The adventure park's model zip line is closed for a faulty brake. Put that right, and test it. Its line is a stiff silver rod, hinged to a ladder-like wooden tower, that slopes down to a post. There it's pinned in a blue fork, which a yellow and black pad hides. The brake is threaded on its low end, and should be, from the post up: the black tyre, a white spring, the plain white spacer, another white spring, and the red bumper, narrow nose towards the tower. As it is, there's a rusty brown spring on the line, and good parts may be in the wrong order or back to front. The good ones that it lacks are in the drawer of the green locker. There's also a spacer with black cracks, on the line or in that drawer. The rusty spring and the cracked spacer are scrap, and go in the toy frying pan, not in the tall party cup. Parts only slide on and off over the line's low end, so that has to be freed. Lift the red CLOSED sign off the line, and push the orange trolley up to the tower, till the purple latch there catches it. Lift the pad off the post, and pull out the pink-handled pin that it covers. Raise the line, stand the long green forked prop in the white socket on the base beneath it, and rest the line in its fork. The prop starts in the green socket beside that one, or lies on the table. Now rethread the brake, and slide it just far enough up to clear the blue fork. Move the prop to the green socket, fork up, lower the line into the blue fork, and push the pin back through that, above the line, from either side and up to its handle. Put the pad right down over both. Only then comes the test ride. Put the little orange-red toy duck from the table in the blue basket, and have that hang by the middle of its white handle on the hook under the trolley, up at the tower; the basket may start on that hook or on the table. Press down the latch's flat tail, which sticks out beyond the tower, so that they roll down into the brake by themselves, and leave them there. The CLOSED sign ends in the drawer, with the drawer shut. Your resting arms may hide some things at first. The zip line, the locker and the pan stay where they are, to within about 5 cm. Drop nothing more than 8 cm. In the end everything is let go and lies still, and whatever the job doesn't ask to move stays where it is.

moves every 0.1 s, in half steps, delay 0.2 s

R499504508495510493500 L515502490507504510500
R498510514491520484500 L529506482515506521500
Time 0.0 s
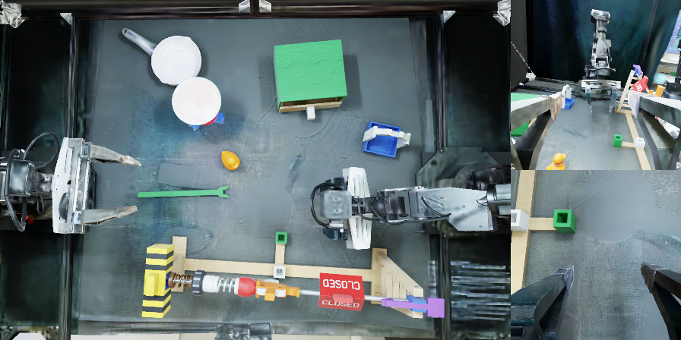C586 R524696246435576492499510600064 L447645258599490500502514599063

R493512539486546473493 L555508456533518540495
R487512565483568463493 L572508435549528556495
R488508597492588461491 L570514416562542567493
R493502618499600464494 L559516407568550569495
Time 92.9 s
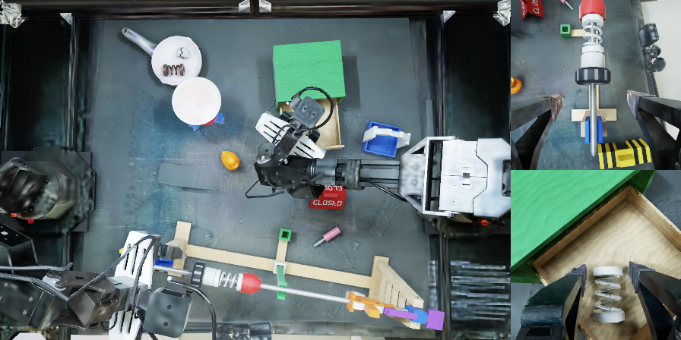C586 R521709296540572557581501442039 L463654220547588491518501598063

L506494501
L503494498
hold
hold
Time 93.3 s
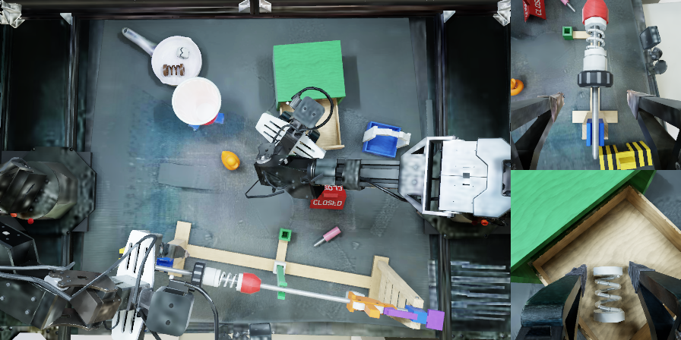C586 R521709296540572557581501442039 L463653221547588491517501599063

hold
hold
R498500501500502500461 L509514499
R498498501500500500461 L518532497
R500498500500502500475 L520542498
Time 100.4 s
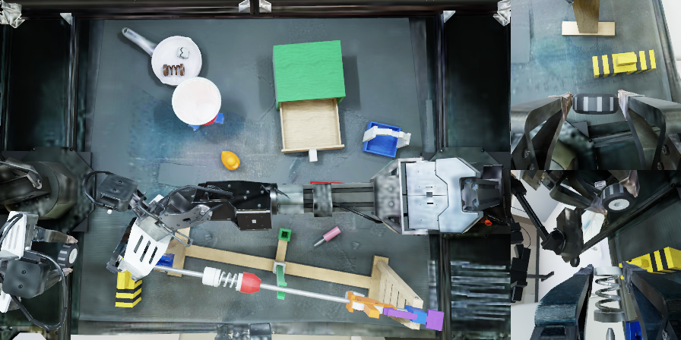C586 R431661225421543456509579561026 L408670227548587491517501599044

R514500502
R514500500
R507502500
R504502502
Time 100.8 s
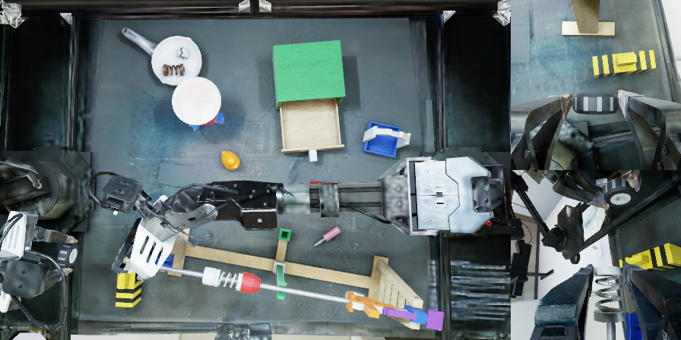C586 R434660225421542455508579561026 L408670227548587491517501599044

hold
hold
hold
hold
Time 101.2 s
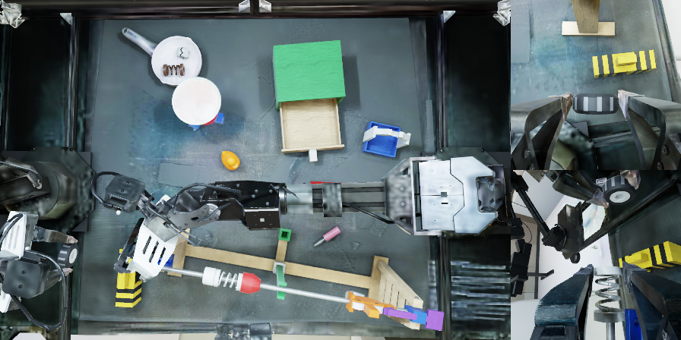C586 R434661225421542455508579561026 L408670227548587491517501599044

hold
R510502500
R516502498
R522498497
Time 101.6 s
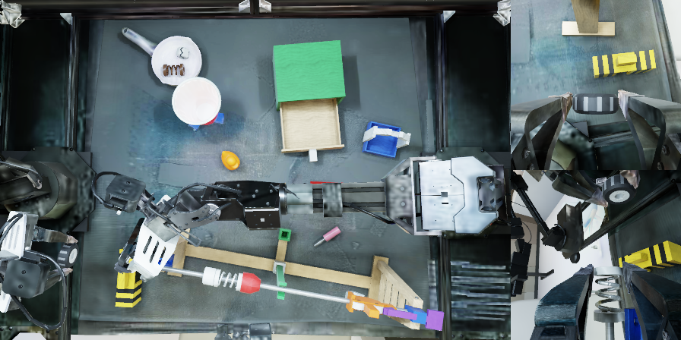C586 R435661225421542455508579561026 L408670227548587491517501599044

R525500494
R525500494
R524500495
R522500497
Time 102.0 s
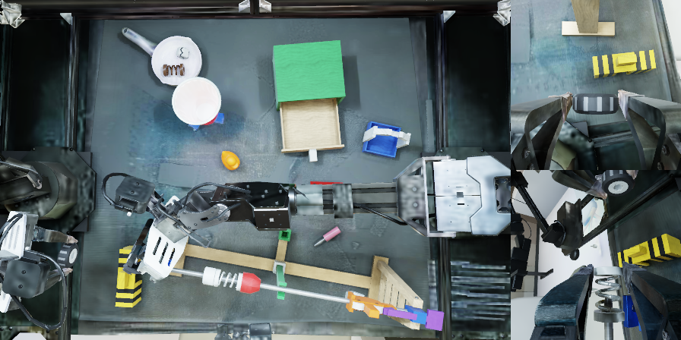C586 R439661224421542456508579561026 L408670227548587491517501599044

R519500499
R518502497
R518502497
R527500496
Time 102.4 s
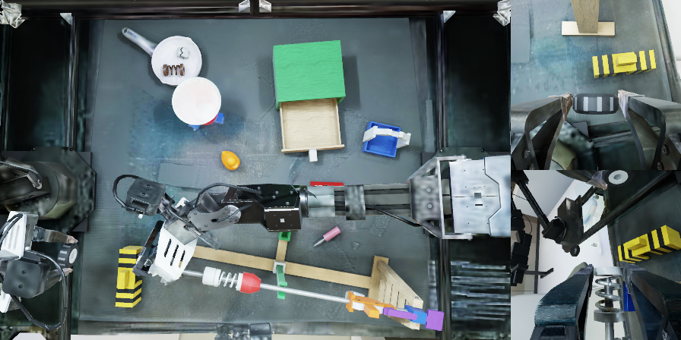C586 R443661223421542456508579561026 L408670227548587491517501599044

R534500493
R539500492
R539502492
R541504488
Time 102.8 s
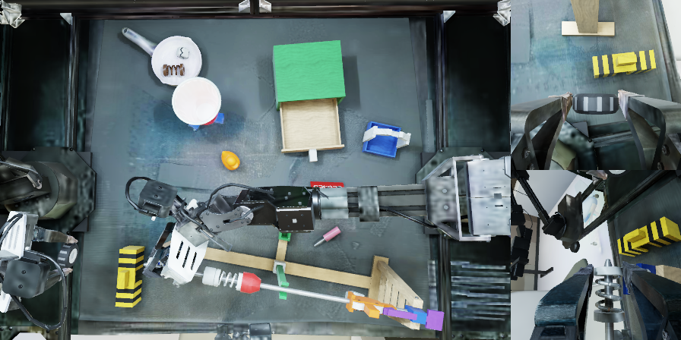C586 R447661223421542456507578562026 L408670227548587491517501599044

R542504490
R537506493
R533508491
R520508493
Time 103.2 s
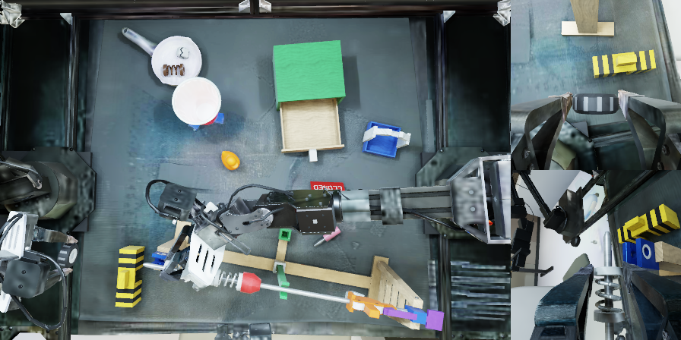C586 R454660221421542456507578562026 L408670227548587491517501599044

R509508496
R502508499
R499508498
R499510498
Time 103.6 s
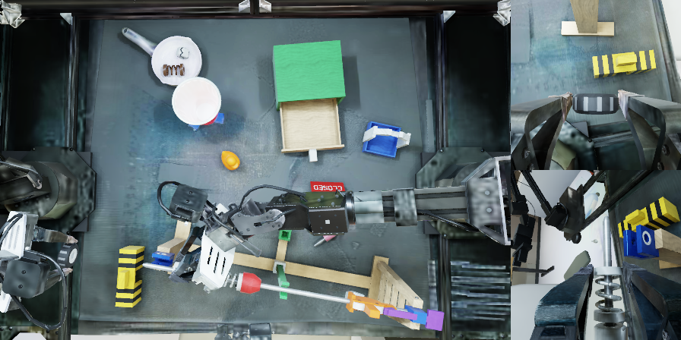C586 R458660221420542456507579561026 L408670227548587491517501599044

R499510498
R499510498
R499508498
R500508497
R499508498
R499510498
R499508498
R499508498
R499506498
R499504498
hold
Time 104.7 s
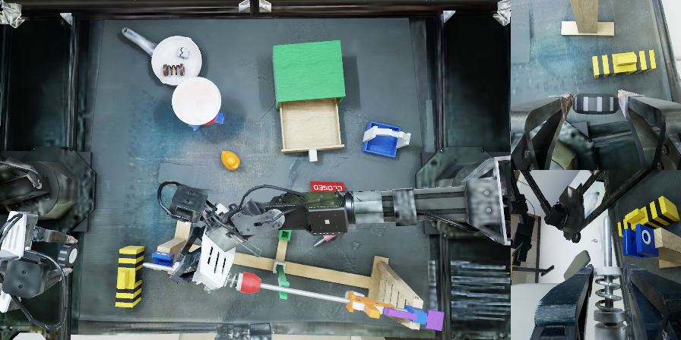C586 R458660221421542456507579561026 L408670227548587491517501599044

hold
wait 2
R500498500498502501514
R501500502498502501514
R501500502501500502512
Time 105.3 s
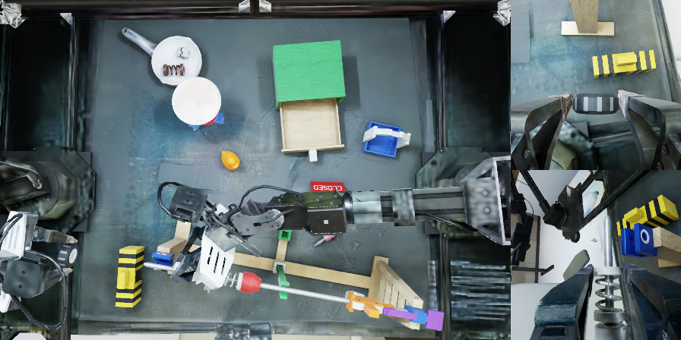C586 R458661221421542456508579561027 L408670227548587491517501599044

R503502500
R501504502
hold
hold
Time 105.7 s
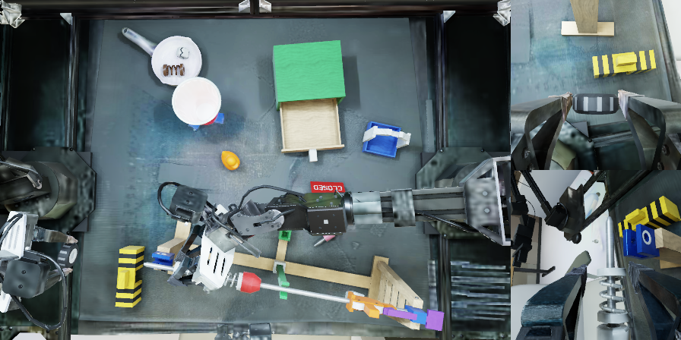C586 R457661220420541456507579561039 L408670227548587491517501599044

hold
hold
L520492501
L539486500
R506488515 L581472497498498497490
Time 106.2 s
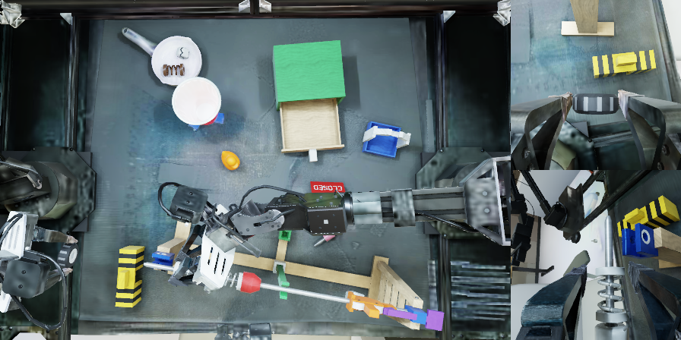C586 R458661220421542456507579561039 L409670227548587490518501598044

R514478527 L610460493
R522458553496502501500 L619456492495496496490
R527440576492506503500 L615458493495496496490
R527444591483506504500 L590470485495500496490
